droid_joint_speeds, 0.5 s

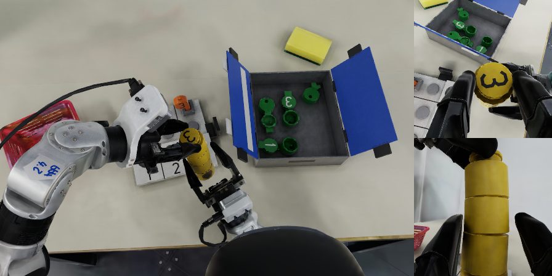R joints -24 -13 48 1 -2 -28 -26, 280 57 158, 75 47 47, 48 -87 12, 50. L joints -62 71 -10 -15 -70 68 -42, 287 76 223, 29 -81 -51, -90 -41 13, 31. Camera 76 54 682, 41 -2 -91, -4 -100 0

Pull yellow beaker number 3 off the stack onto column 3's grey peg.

[0.00, 0.00, 0.00, 0.00, 0.00, 0.00, 0.00, 0.90, 0.00, 0.00, 0.00, -0.01, -0.01, 0.01, 0.02, 1.00]
